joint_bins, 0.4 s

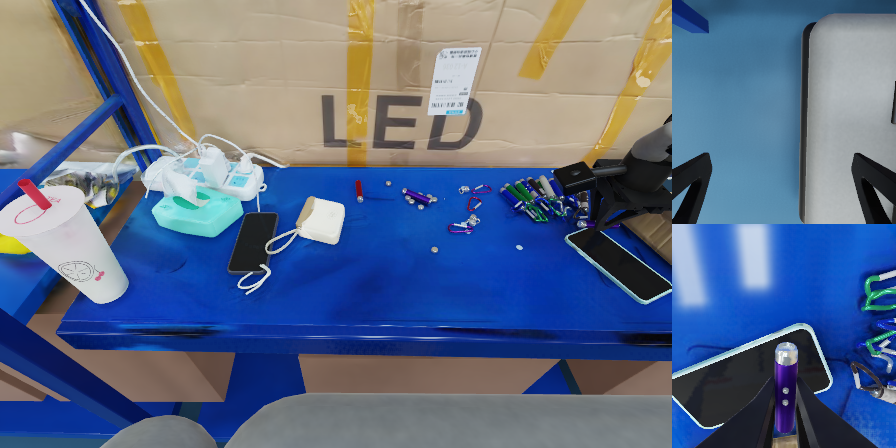R joints -78 70 -83 -91 7 11 -64, 458 -370 63, 2 0 -100, 100 -3 2, 12. L joints 58 60 -6 -107 40 11 13, 73 287 -375, 28 -1 -96, 0 -100 1, 89. Torso joints 512. Base. Camera 65 59 459, 70 2 -71, 1 -100 -1

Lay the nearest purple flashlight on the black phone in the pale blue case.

147 131 145 139 118 115 126 16 128 128 128 128 128 128 128 252 128 128 128 128
